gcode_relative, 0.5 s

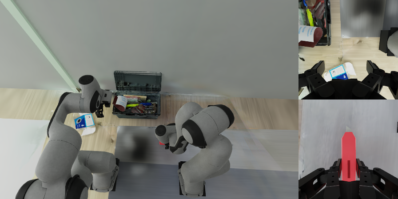R 206 -139 84, 3 -22 -98, -100 -8 -1, 28. L 320 303 396, -3 0 -100, -100 0 3, 85. Camera -99 -18 1357, 47 3 -88, 5 -100 -1

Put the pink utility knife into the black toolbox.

T1 G91 G1 X38.4 Y20.6 Z28.1 A-1.8 B0.0 C6.1 S0.1
